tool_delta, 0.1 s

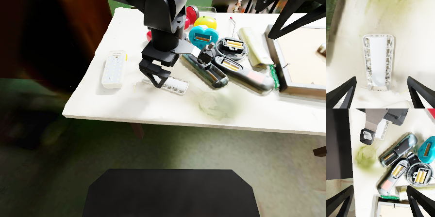R 181 133 261, -27 96 3, 8 0 100, 84. L 3 284 278, -1 100 0, -41 0 -91, 83. Base. Camera 326, 0 86 51, 100 0 0

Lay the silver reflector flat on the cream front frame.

R500500500500500500501 L505503512498501500501 B500500500
